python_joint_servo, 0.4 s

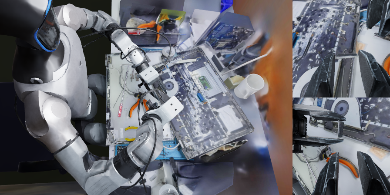R joints -44 -53 21 -9 94 75 -4, 270 -74 105, 20 62 -76, 60 -69 -40, 21. L joints -30 41 -41 -27 -31 37 -5, 287 -27 85, 53 -74 -41, -84 -51 -17, 26. Camera 222 -244 712, 2 32 -95, 100 -5 0
right.servo_j([-0.775, -0.918, 0.363, -0.159, 1.644, 1.314, -0.074])
right.gripper.move(0.021)
left.servo_j([-0.515, 0.707, -0.723, -0.478, -0.538, 0.639, -0.087])
left.gripper.move(0.026)

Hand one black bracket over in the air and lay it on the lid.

right.servo_j([-0.563, -0.955, 0.377, -0.584, 1.706, 1.154, -0.405])
right.gripper.move(0.029)
left.servo_j([-0.334, 1.002, -0.529, -0.607, -0.685, 0.560, -0.243])
left.gripper.move(0.000)
